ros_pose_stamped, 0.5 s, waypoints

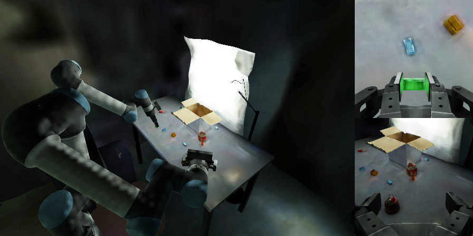R 575 -433 292, 68 61 -41, 67 -74 0, 85. L 669 148 92, 28 -8 -96, -24 -97 1, 29. Camera 176 -805 873, 49 67 -57, 81 -59 0
right_pose: {position: {x: 0.5755, y: -0.4328, z: 0.2918}, orientation: {x: -0.784, y: -0.301, z: -0.507, w: 0.194}}
right_gripper: {position: 0.0848}
left_pose: {position: {x: 0.6691, y: 0.1476, z: 0.0917}, orientation: {x: 0.982, y: -0.117, z: 0.146, w: 0.023}}
left_gripper: {position: 0.0286}

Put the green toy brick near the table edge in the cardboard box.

right_gripper: {position: 0.0850}
left_pose: {position: {x: 0.8185, y: 0.1477, z: 0.2546}, orientation: {x: 0.967, y: -0.040, z: 0.246, w: 0.043}}
left_gripper: {position: 0.0005}
